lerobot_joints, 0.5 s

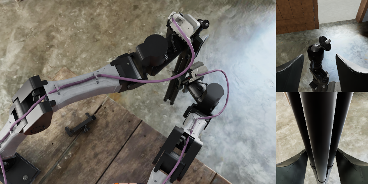R joints 2 174 121 43 -62 -7, 619 -47 -51, 42 90 -8, 91 -42 -3, 49. L joints -29 129 110 18 -17 0, 611 -65 294, 98 -21 -1, -21 -98 0, 58. Camera 142 -196 1143, 25 18 -95, 58 -81 0
{"right_j1.pos": 2.2, "right_j2.pos": 174.5, "right_j3.pos": 121.2, "right_j4.pos": 43.2, "right_j5.pos": -62.4, "right_j6.pos": -7.3, "right_grip.pos": 56, "left_j1.pos": -29.1, "left_j2.pos": 128.6, "left_j3.pos": 109.9, "left_j4.pos": 18.4, "left_j5.pos": -17.2, "left_j6.pos": -0.2, "left_grip.pos": 66}

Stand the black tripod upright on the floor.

{"right_j1.pos": 2.2, "right_j2.pos": 174.5, "right_j3.pos": 121.1, "right_j4.pos": 43.2, "right_j5.pos": -62.4, "right_j6.pos": -7.3, "right_grip.pos": 5, "left_j1.pos": -28.1, "left_j2.pos": 131.6, "left_j3.pos": 114.6, "left_j4.pos": 15.9, "left_j5.pos": -15.8, "left_j6.pos": -0.3, "left_grip.pos": 67}
